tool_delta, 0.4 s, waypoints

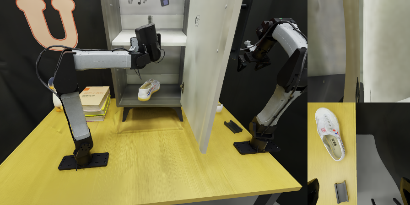R 511 244 803, -3 88 48, 100 -2 10, 98. L -5 99 777, -2 -12 99, 2 -99 -12, 16. Camera 550, 0 49 87, 100 1 0

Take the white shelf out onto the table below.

R500500500500500500500 L499546493498501526484
